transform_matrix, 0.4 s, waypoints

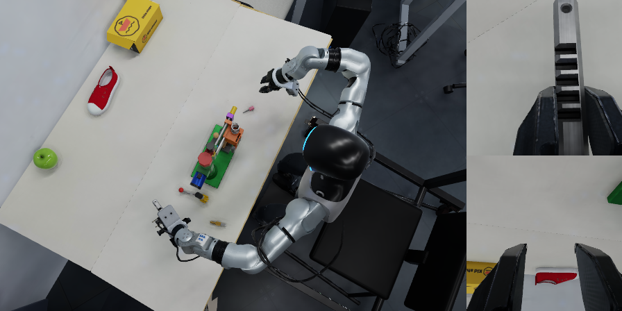R 298 -205 165, 50 17 -85, -28 96 2, 30. L 380 333 91, 72 -15 -67, -39 -89 -22, 16. Camera 156 274 1159, 11 -21 -97, -88 -47 0
right matrix: -0.818 -0.283 0.501 0.298 -0.230 0.959 0.165 -0.205 -0.527 0.020 -0.850 0.165; gripper: 0.030
left matrix: 0.567 -0.391 0.725 0.380 -0.420 -0.894 -0.154 0.333 0.709 -0.217 -0.672 0.091; gripper: 0.016

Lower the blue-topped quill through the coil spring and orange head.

right matrix: -0.818 -0.283 0.501 0.298 -0.230 0.959 0.165 -0.204 -0.527 0.020 -0.850 0.165
left matrix: 0.194 -0.566 0.801 0.415 -0.732 -0.628 -0.266 0.282 0.653 -0.535 -0.536 0.158; gripper: 0.000
